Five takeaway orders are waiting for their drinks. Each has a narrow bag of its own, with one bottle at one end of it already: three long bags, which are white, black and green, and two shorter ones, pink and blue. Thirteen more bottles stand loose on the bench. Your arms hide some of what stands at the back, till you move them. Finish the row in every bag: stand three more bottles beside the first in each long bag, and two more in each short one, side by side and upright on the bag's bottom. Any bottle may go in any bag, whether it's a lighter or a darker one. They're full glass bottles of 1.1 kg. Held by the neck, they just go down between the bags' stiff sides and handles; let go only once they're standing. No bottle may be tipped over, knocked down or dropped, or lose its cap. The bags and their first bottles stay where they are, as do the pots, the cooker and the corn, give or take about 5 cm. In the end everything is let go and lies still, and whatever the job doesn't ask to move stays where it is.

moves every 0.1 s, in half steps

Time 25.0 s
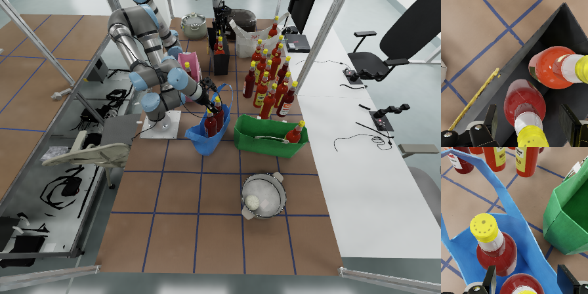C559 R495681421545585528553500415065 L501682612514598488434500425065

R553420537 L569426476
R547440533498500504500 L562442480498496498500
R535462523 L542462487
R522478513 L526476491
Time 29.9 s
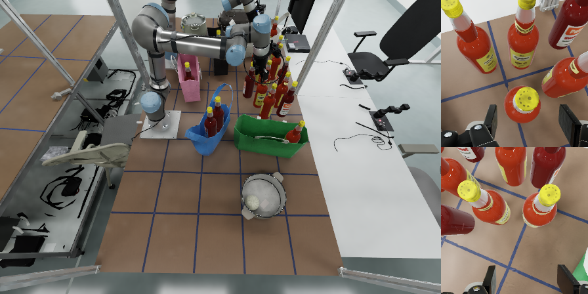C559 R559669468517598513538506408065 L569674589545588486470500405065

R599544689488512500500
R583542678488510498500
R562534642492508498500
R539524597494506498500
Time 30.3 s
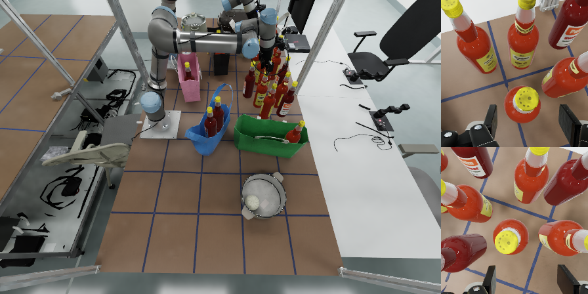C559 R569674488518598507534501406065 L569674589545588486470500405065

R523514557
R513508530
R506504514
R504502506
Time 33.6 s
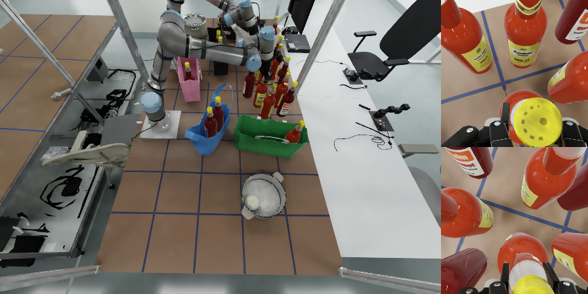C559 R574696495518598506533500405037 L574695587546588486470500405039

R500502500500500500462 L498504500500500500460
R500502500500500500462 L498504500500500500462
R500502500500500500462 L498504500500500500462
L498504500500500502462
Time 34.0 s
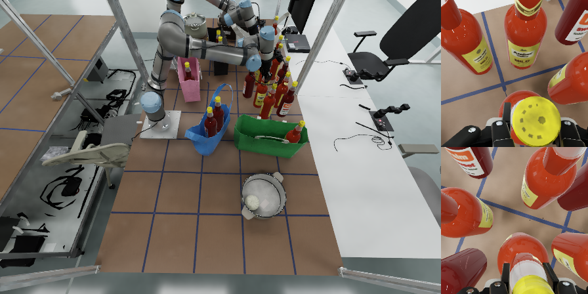C559 R574696495518598506533500405037 L574695587546587486470500405037

L498504500
L498504500
L498504500
L498504500
R498486500 L496488502
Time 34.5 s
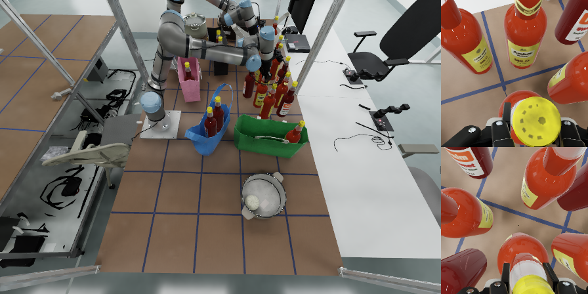C559 R574696495518598506533500405037 L574695587546588486470500405037

R498470498 L496474502500504500490
R494440496500496500490 L488444508500506500490
R494408494 L480414515500510500490
R488370488500494498490 L465376527500512498490
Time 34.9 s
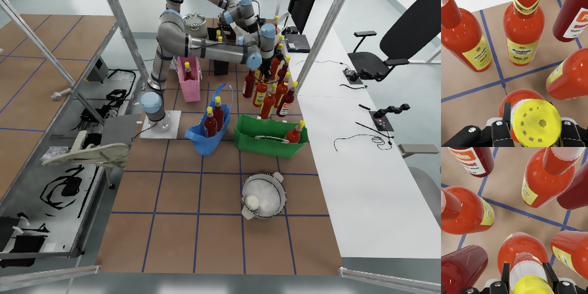C559 R573692494517598506533500406037 L572692588544588485468499405037

R482346482502492498490 L449350537500516498490
R469336475500492498490 L429340552500516498490
R473370479502494498490 L441372544500514498490
R467370473500494498490 L431372550500514498490
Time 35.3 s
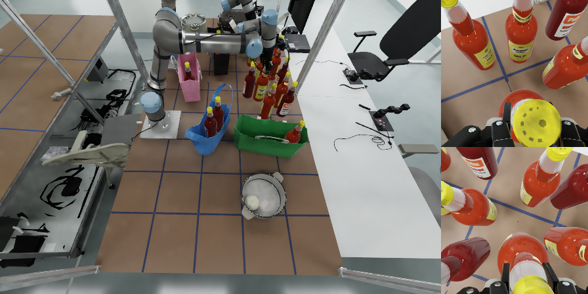C559 R571675492516598507536500407037 L565676593543588482462499407037

R461372467500494498490 L421374554500514498490
R453362461500494498490 L410366564500516498490
R459388467 L425392552500514496490
R453386463500494496490 L417390558500514496490
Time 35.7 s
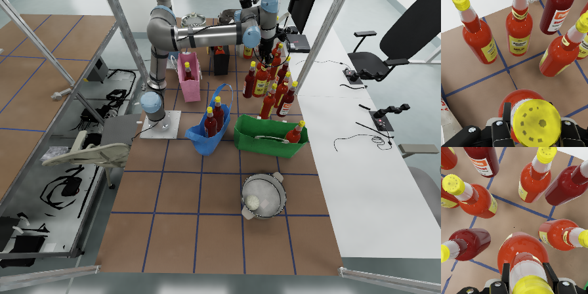C559 R566662488516598507538500408037 L556662600542588479457499410037

R445384457500494496490 L412388562500514496490
R435378448500494496490 L400380571500516498490
R426370440502494498490 L388372577500518498490
R441396454 L412398560500514498490
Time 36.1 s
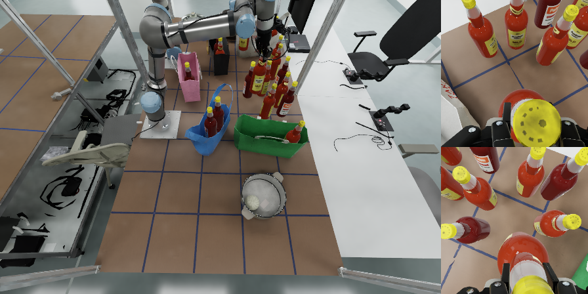C559 R559649482516598507541500409037 L545650608541588477451499413037

R435396448502494498490 L406398562500514498490
R429394444500494498490 L402398567500514498490
R416388434500492498490 L390390575500516498490
R406380426500492498490 L380382581500518498490
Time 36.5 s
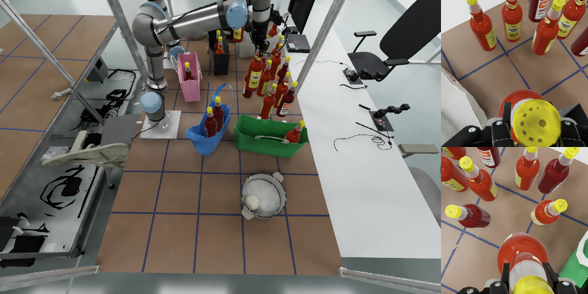C559 R551638476516598508543501410037 L533639616539588474446499416037

R424404442500494498490 L406406562500514498490
R418404438500494498490 L402406565500514496490
R412402434500494498490 L398404567500516496490
R410404430500494498490 L398406569500516498490
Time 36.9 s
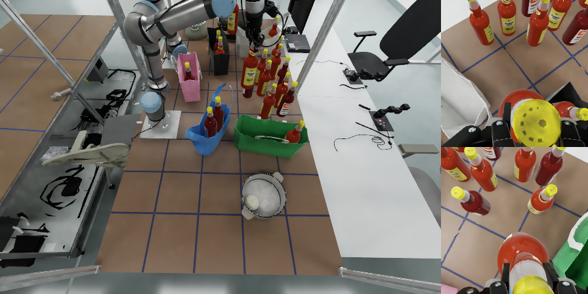C559 R541627468516598509545501411037 L521628625538588471441499419037

R408406430500494498490 L400408567500514498490
R420420440500494498490 L415422556500512498490
R433434450 L429436544500510498490
R453454467 L453454529502506498490
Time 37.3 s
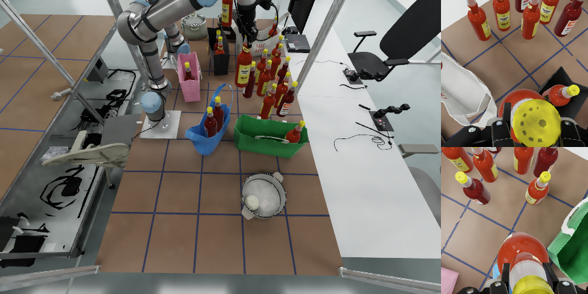C559 R532618460515598509548501412037 L510619632536588469437499423037

R469468479 L468468517
R484478490 L482480506
R490484496 L490486502
R494488498 L496490500
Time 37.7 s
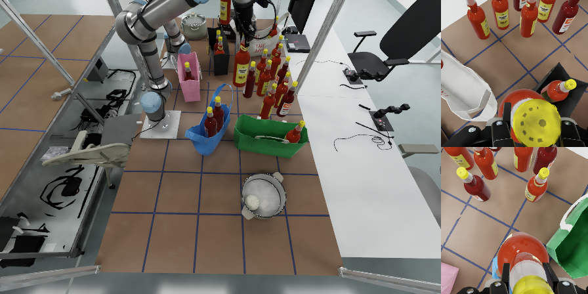C559 R529615458515598509548501412037 L508617634536588469436499423037

R496490500 L498492498
R498492500 L498492498
R498494500 L498494498
hold
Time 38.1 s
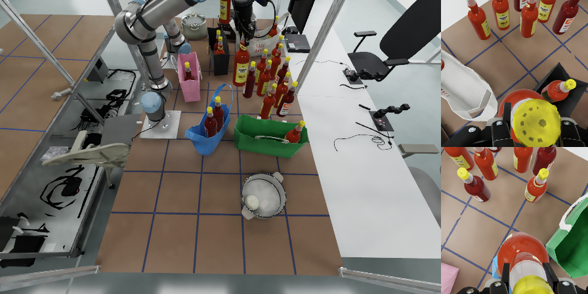C559 R528614458516598509548500412037 L507616634536588469436500423037

hold
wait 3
L480524509
L436572520500502500490
L395624525
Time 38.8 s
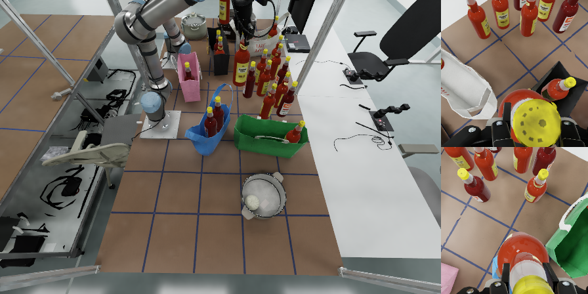C559 R528614458516598509548500412037 L505618635537588470436500423037

L387638523
L408614516
L440578508
L468544503
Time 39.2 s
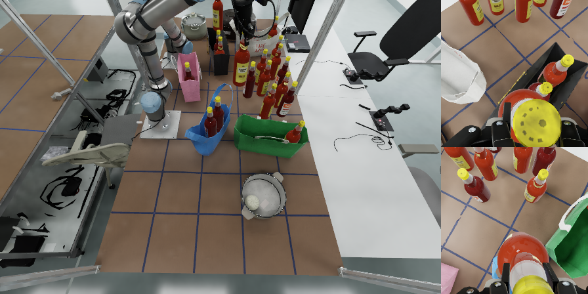C559 R528614458516598509548500412037 L493632637536588470435500424037

L484524500
L492512500
L496506500
L498504500
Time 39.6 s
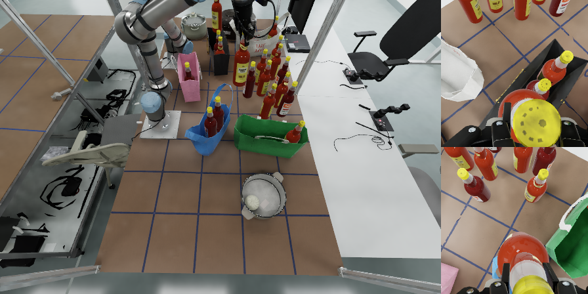C559 R529614458516598509548500412037 L492634637536588469435500424037

hold
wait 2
R498500492
R489500466500498500490
R476500429498496500490
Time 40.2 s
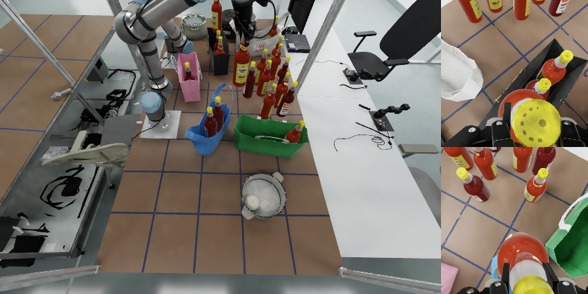C559 R528615457516598509548500412037 L492634637536588469435500424037

R455500387498494502490
R432500350498490502490
R407504320498488504490
R385506303498486504490
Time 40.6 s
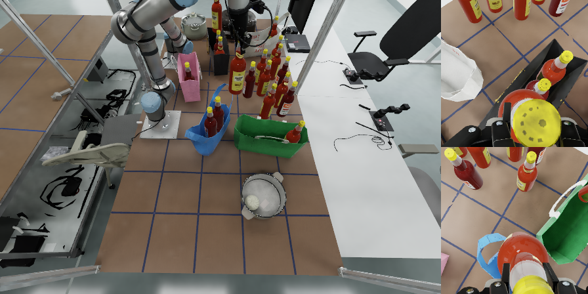C559 R522615440515599509551500414037 L492634637536588469435500424037

R363508297500486502490
R345510302500486502490
R335512318502484500490
R330514338502484498490
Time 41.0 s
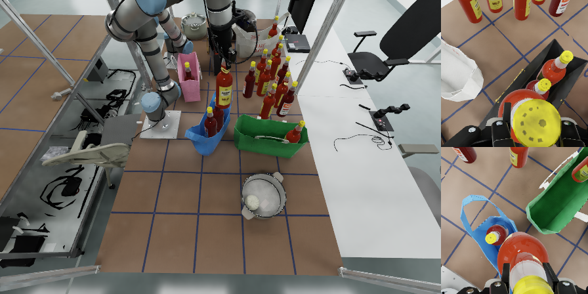C559 R504616416513599509556500417037 L492634637536588469435500424037

R334516364502486498490
R345516390502486496490
R364514414502488496490
R388512437502490496490
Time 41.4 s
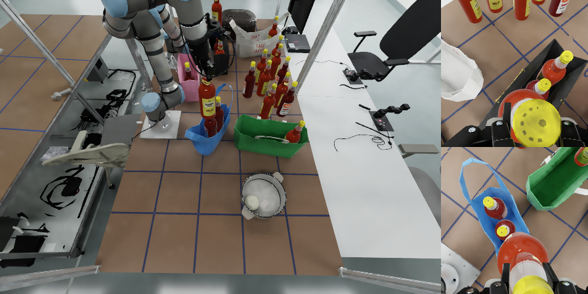C559 R486618401513599511561500421037 L492634637536588469435500424037

R417510458502494496490
R447506475
R470504489
R484502496
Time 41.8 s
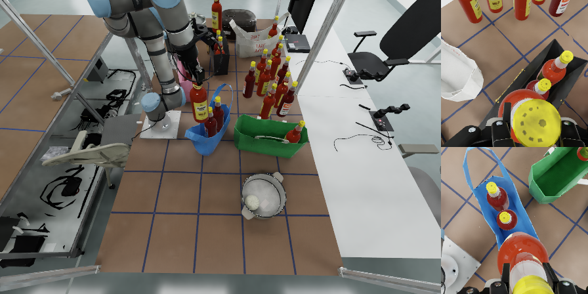C559 R478619397514598512563500422037 L492634637536588469435500424037

R492500500
hold
hold
hold
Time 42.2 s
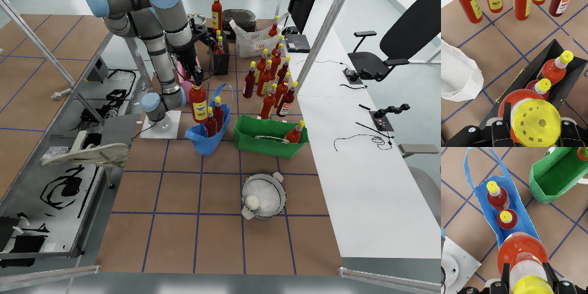C559 R477619397515598512563500422037 L492634637536588469435500424037

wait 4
R500512498 L500510500
R500524498 L500520502
R500536498 L498528502
R500542498 L498534502
R500546498 L498536502
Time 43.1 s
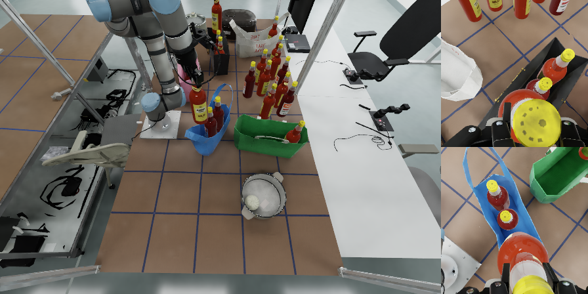C559 R477623397515598512563500422037 L492637637536588469435500424037

R500548498 L498538502
R500548498 L500540502
R500550498 L500540502
R500550498 L500540500
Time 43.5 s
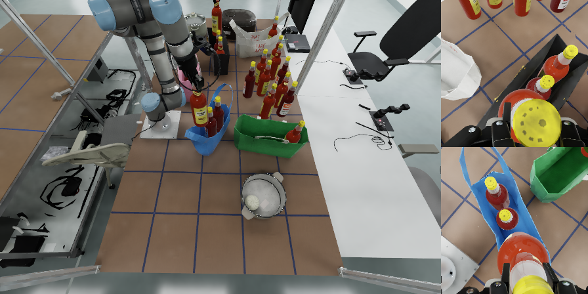C559 R477628397515598512563500422037 L492642638536588469435500424037

R500550500 L500540500
R500550500 L500540500
R500550500 L500540500
R500550498 L500540500
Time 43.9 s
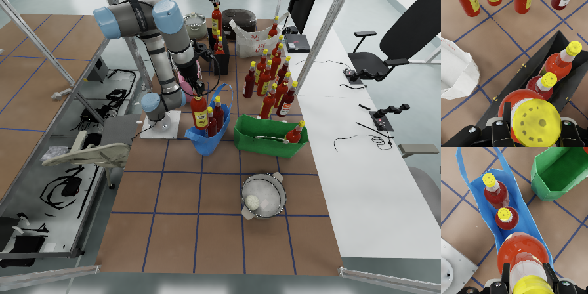C559 R477634397515598512563500422037 L491646638536588469435500424037

R500550498 L500540500
R500550498 L500540500
R500550500 L500540500
R500550500 L500540500
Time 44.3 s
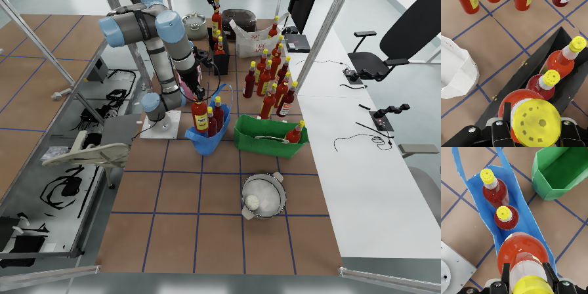C559 R477640397515598512563500422037 L491651638536588469435500424037

R500550500 L500540500
R500550500 L500540500
R502548500 L500540498
R502548498 L500540498
